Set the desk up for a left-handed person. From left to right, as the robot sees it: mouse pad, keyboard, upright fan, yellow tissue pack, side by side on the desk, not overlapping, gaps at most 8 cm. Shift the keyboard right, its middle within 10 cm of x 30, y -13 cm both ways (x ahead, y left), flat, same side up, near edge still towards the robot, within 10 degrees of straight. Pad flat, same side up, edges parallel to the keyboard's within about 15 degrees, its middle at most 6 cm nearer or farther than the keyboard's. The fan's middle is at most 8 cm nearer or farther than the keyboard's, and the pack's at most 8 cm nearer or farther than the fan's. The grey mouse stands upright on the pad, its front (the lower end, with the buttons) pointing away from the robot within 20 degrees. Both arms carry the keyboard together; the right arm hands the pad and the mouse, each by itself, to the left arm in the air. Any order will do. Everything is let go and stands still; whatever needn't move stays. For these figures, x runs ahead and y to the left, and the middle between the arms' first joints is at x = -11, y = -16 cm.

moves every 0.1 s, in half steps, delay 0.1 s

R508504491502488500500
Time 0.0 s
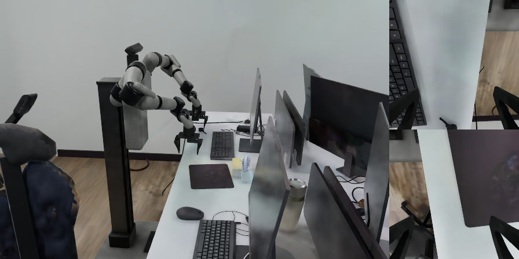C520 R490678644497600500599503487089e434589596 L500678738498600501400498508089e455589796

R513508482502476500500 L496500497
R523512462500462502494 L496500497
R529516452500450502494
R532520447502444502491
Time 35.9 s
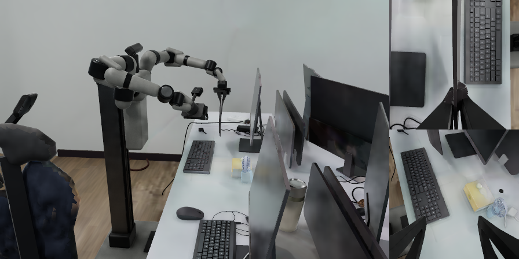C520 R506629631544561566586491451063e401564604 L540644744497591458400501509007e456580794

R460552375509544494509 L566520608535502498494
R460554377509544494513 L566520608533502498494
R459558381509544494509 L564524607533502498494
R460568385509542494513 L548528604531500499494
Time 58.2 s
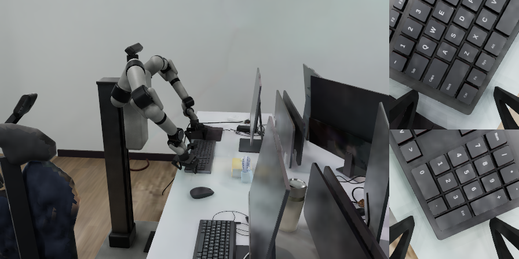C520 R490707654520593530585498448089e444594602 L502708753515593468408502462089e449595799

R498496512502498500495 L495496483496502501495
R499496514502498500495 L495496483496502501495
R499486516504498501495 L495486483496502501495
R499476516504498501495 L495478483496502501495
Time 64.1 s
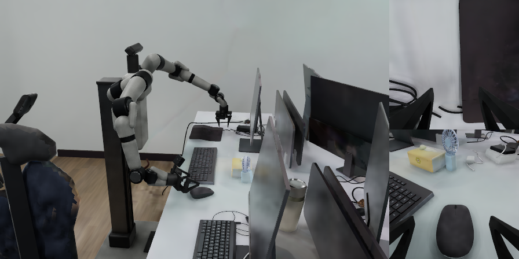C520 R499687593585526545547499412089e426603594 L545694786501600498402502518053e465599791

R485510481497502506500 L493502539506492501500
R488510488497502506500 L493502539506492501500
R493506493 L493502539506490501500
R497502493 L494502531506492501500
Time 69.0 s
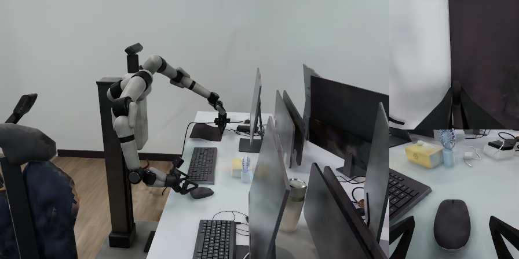C520 R497688591585528544546499411089e426603594 L543708793500600502401499515009e468608788

L484426511
L479418514
L473418513
L463414514
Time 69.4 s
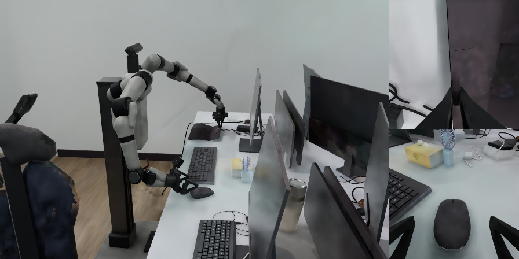C520 R497688591585528544546499411089e426603594 L540697792501600501401501516008e463599793

L457408514
L448410517
L444412518
L434422518
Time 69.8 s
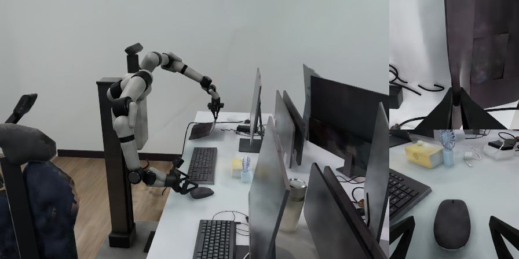C520 R497688591585528544546499411089e426603594 L531680793501600501401501516008e452584797

L430426518
L423436519
L424442517
L424450515
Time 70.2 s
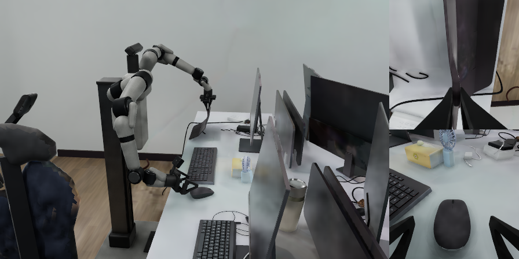C520 R497688591585528544546499411089e426603594 L517667796501600502401501516008e438573798

L429452511
L433452508
L438452505
L444452496
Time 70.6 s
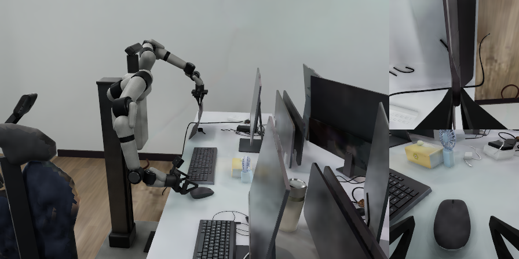C520 R497688591585528544546499411089e426603594 L505659798501600503401501515008e424566797

L445452490
L452456471
L459460458
L468468443
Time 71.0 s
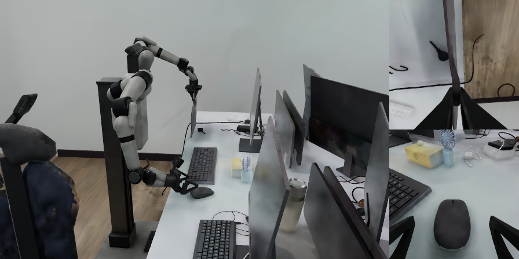C520 R497688591585528544546499411089e426603594 L496651794501600503401500516008e413562794

L471476438498496502492
L477488427498494502492
L478496419496494501492
L480500419495494503492
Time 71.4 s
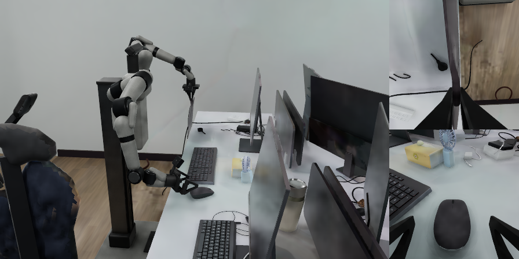C520 R497688591585528544546499411089e426603594 L492648781502600502401501514008e408561792

L485500426498494502492
L488498443
L488498453
L494498479
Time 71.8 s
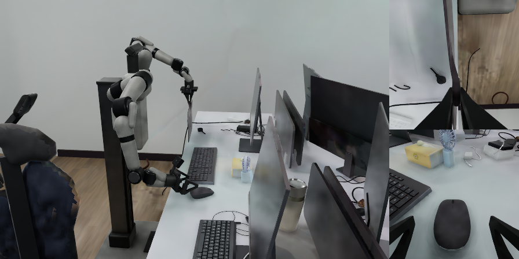C520 R497688591585528544546499411089e426603594 L489649769501600501401501511008e409562793

L494498489e495512503
L495498495e492510501
L504490503
L504490503
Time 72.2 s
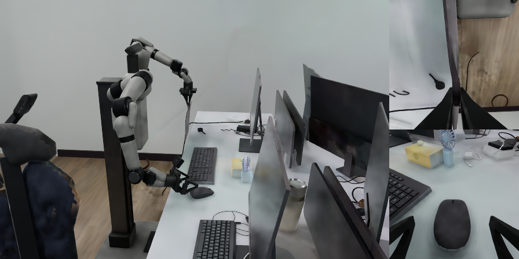C520 R497688591585528544546499411089e426603594 L488649766500600500401501511008e409563793

L498494502
L496498501
hold
hold
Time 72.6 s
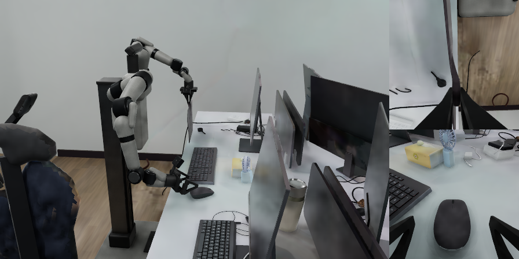C520 R497688591585528544546499411089e426603594 L489648766501600500401501511008e409563793

hold
hold
hold
hold
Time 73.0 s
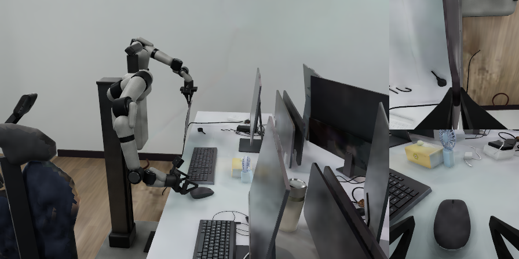C520 R497688591585528544546499411089e426603594 L489648766501600501401501511008e409563793

hold
hold
hold
hold
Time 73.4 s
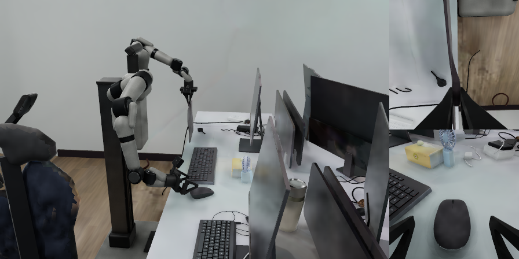C520 R497688591585528544546499411089e426603594 L489648766501600501401501511008e409563793

hold
hold
hold
hold
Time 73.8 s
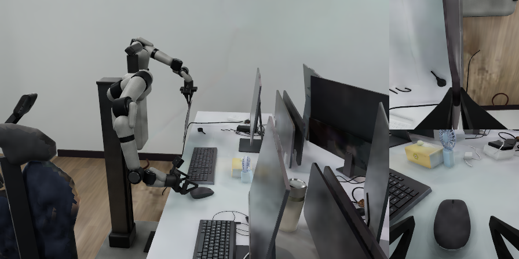C520 R497688591585528544546499411089e426603594 L489648766501600501401501511008e409563793

hold
hold
hold
hold
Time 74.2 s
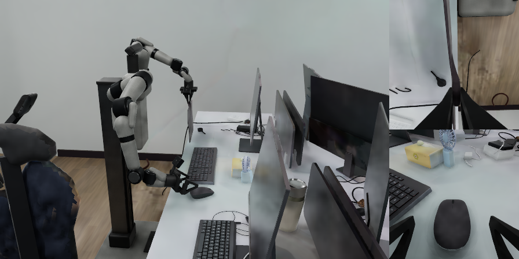C520 R497688591585528544546499411089e426603594 L489648766501600501401501511008e409563793

hold
hold
hold
hold
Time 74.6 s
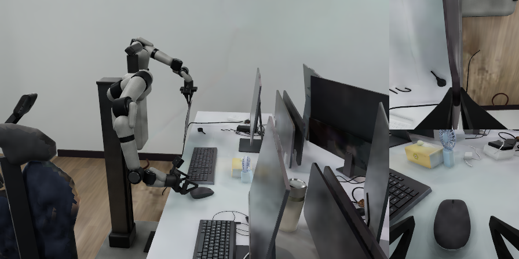C520 R497688591585528544546499411089e426603594 L489648766501600501401501511008e409563793

hold
hold
hold
hold
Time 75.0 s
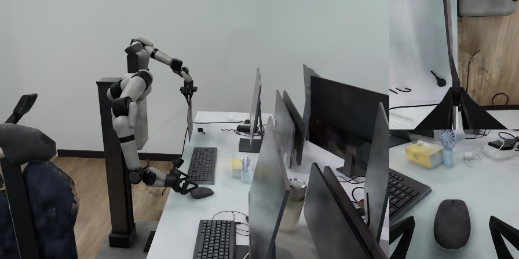C520 R497688591585528544546499411089e426603594 L489648766501600501401501511008e409563793

hold
hold
hold
hold
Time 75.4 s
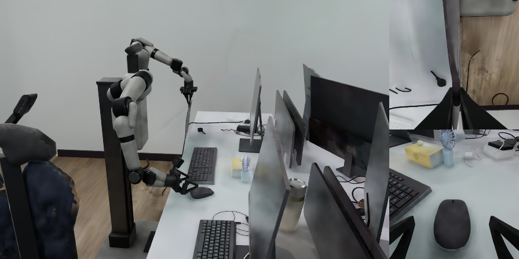C520 R497688591585528544546499411089e426603594 L489648766501600501401501511008e409563793

hold
hold
hold
hold
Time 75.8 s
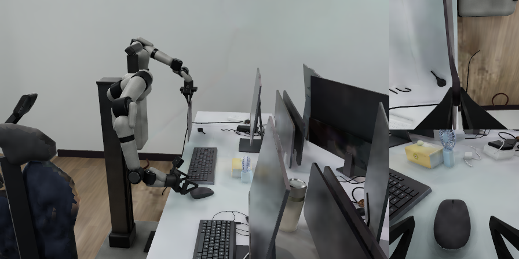C520 R497688591585528544546499411089e426603594 L489648766501600501401501511008e410563793

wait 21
L506518499
L513536496
L528546493
L538546491
L556538492
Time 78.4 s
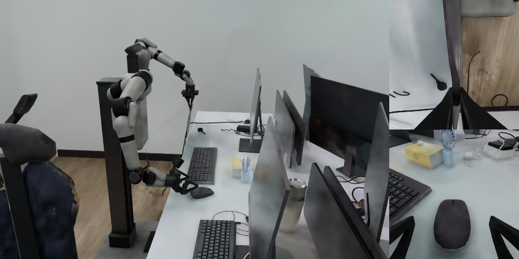C520 R497688591585528544546499411089e426603594 L492655766500600501401500510008e416564795

L571530489
L580530486
L578536484
L581546482
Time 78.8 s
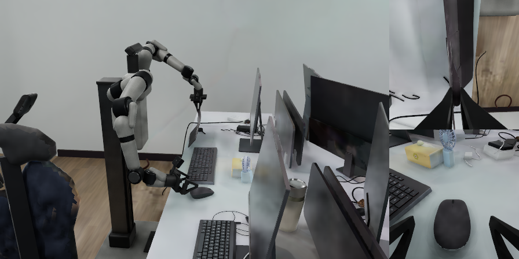C520 R497688591585528544546499411089e426603594 L505661765500600501401500510008e432569796

L584550483
L581558482e589542482
L577564481e581546478
L571568478
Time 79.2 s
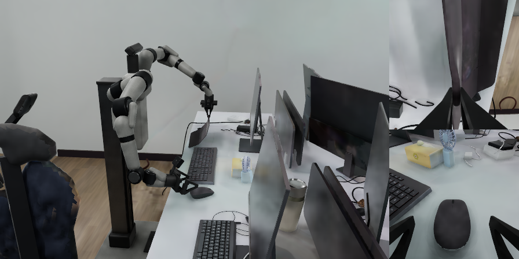C520 R497688591585528544546499411089e426603594 L520669765500600501400500509008e448575795

L569570476
L560574483
L556574484
L550572485
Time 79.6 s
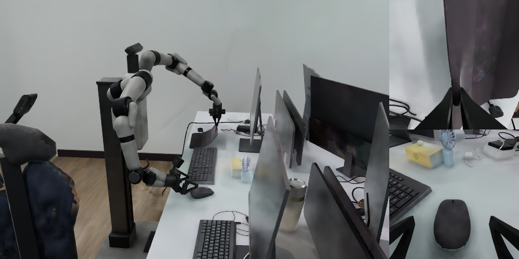C520 R497688591585528544546499411089e426603594 L534685763499600501400499509008e462588790

L543570486
L535564486
L531558487
L526546489
